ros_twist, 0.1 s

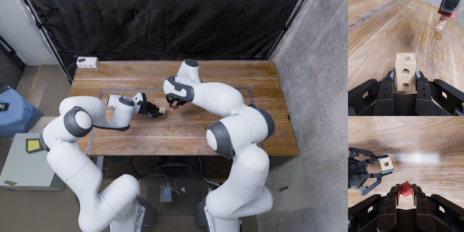R 544 -4 166, -13 26 -96, -10 -96 -25, 22. L 561 82 59, 7 -84 -54, -93 -25 28, 28. Camera -91 2 1246, 46 0 -89, -1 -100 0

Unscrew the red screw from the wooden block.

right_twist: {linear: {x: 0.007, y: 0.018, z: 0.025}, angular: {x: 0.41, y: 0.15, z: 0.15}}
right_gripper: {position: 0.000}
left_twist: {linear: {x: 0.024, y: 0.104, z: 0.000}, angular: {x: 0.39, y: 0.54, z: 0.21}}
left_gripper: {position: 0.000}
